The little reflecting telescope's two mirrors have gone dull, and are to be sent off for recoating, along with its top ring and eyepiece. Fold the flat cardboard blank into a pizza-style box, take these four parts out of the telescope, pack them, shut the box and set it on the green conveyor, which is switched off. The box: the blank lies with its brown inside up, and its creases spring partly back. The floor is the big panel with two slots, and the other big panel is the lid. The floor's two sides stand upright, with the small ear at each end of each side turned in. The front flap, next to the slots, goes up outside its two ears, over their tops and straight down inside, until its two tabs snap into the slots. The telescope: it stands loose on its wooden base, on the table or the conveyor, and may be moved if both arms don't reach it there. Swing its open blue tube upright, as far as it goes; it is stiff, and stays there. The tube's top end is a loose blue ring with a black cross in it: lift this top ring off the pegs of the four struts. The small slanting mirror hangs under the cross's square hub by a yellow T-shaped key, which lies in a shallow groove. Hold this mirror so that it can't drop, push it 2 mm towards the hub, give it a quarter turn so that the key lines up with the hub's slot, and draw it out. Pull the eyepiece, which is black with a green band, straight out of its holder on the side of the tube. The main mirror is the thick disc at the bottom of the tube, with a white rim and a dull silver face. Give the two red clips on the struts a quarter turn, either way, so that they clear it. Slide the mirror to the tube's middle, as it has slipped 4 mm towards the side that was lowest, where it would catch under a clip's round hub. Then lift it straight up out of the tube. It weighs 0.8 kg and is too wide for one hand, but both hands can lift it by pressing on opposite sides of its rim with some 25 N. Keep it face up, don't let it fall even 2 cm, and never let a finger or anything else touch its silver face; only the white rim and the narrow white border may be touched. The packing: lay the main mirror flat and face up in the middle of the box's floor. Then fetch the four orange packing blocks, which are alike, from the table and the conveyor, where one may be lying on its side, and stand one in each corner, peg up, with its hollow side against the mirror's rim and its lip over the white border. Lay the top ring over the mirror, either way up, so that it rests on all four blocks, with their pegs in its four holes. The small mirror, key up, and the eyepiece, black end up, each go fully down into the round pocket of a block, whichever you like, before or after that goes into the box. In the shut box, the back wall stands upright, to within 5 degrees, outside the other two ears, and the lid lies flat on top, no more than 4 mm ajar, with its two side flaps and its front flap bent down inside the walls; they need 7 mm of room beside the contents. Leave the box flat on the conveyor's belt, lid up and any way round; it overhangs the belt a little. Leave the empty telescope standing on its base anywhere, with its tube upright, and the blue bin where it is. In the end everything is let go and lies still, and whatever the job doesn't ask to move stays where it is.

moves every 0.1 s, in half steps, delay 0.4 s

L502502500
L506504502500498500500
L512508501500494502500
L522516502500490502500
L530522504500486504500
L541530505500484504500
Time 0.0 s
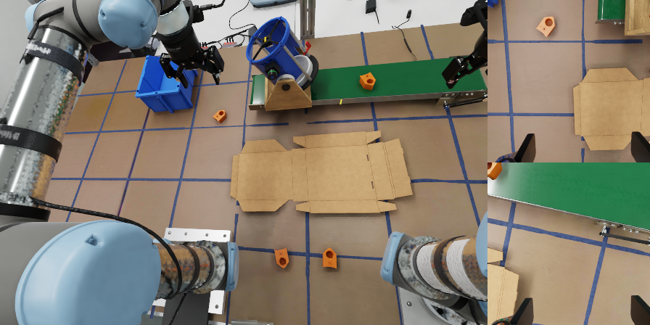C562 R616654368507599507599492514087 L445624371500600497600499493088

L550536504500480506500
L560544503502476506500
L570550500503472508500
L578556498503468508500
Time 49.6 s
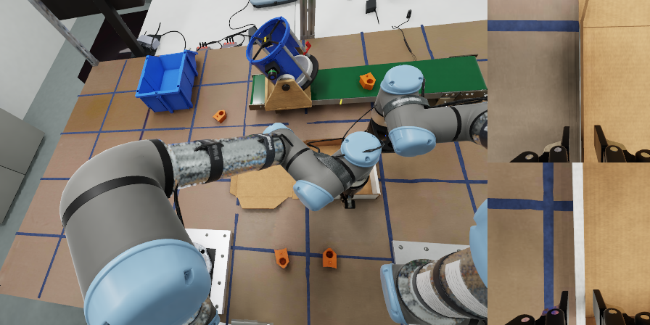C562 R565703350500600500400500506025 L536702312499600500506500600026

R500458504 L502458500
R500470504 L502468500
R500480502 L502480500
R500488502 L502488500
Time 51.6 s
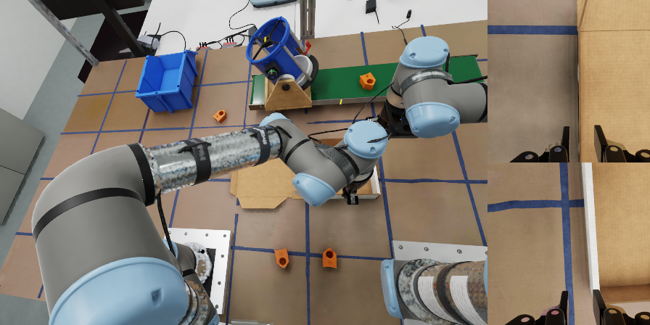C562 R577684354500600500401500517025 L537692312499600500506500600026

R510488499
R504494500
hold
hold
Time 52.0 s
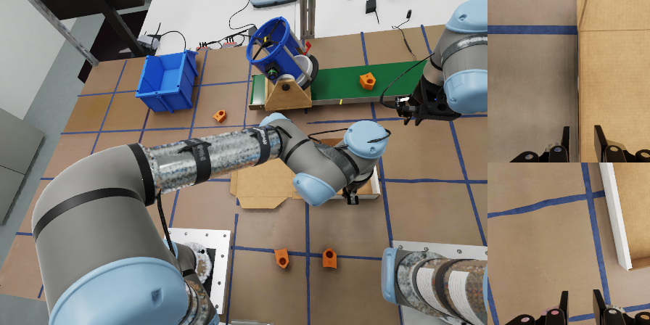C562 R587674355500600500404500527025 L537692312499600500506500600026

hold
hold
hold
L505486516
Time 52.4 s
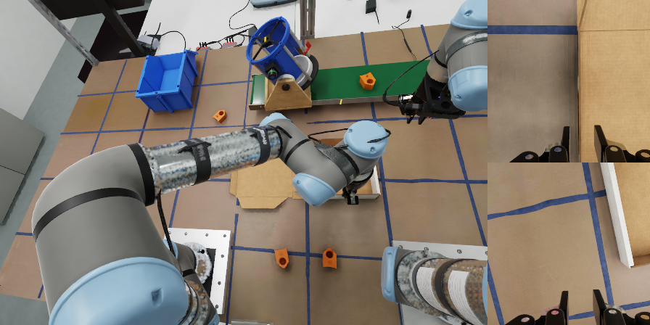C562 R588673355500600500404500527025 L537692312499600500506500600026

L519450557496500494500
L534392616495498488500
L541326679492496481500
L535344658495496482500
L522294695496496478500
L510340646497498482500
L492294677498496478500
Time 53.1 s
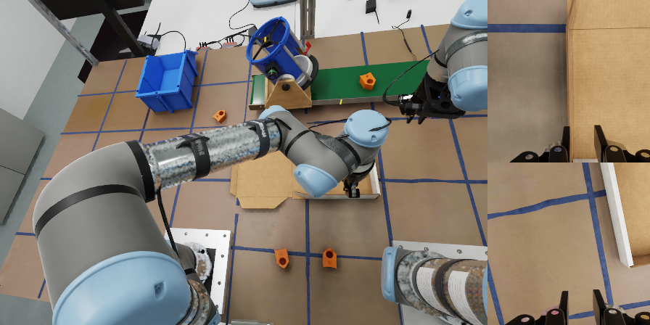C562 R588673355500600500404500527025 L539685320502600498506501600026

L489338633499498482500
L469296659500496478500
L451274663502496476500
L454314630503498482500
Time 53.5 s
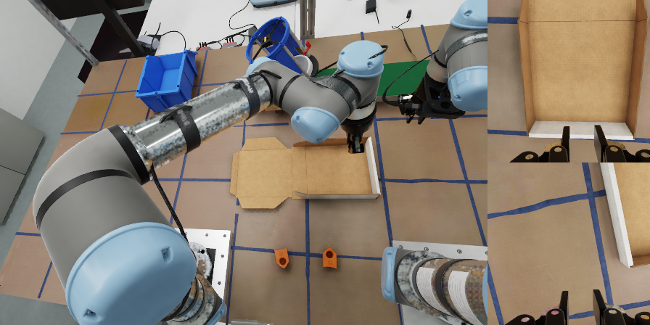C562 R588673355500600500404500527025 L542664341510599496505503600026

L446318619505498482500
L453354588505498486500
L465396561503498490500
L477432538503498494500
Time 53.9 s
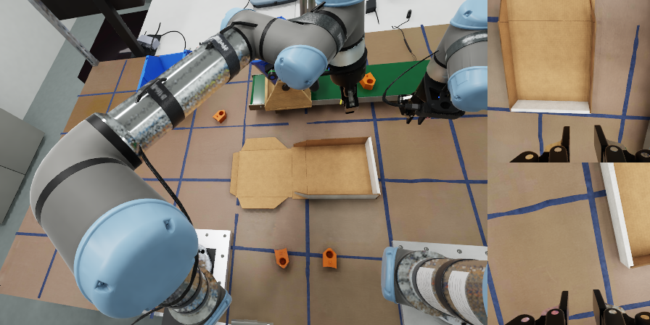C562 R588673355500600500404500527025 L539644358517598496503503600026

L486460519
L493478511
L496486504
L498490502
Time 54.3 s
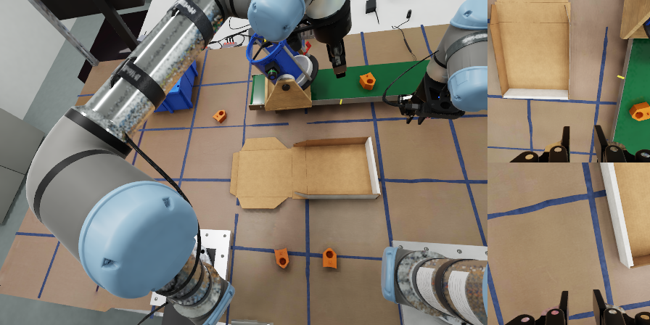C562 R588673355500600500404500527025 L534625370524597498503502600026

L498492500
L500494500
hold
hold
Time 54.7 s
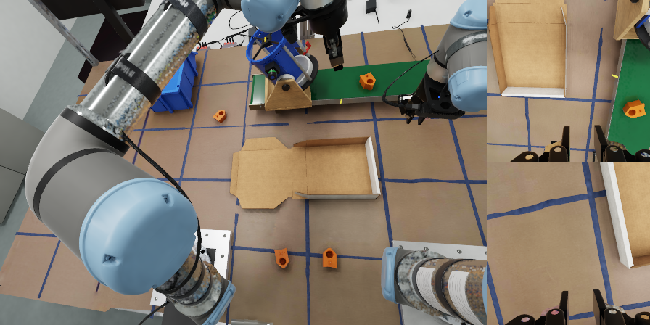C562 R588673355500600500404500527025 L533623371524597498502501600026

hold
hold
hold
L490504523500500496500
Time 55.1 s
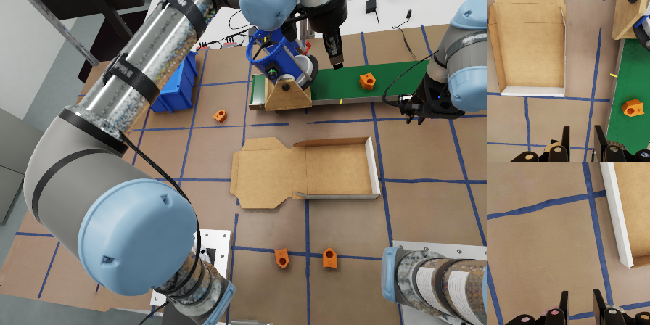C562 R588673355500600500404500527025 L533622372524597499502501600026

L459504586503500488500
L410506670508498477500
L354506749517496466500
L369506715516496471500
L331502739522496470500
L370502671516496479500
L350500675520496478500
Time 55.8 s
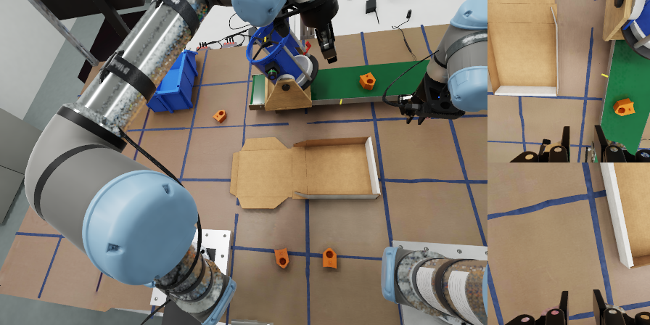C562 R588673355500600500404500527025 L526622384530595500502499600026

L365500645519496482500
L399500609515498487500
L431502570509498491500
L461502539506498496500
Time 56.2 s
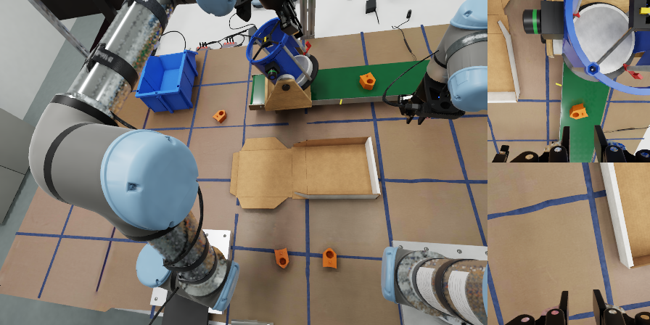C562 R588673355500600500404500527025 L509622410541591508500491600026

L482502520
L491504511
L494504504
L498506502
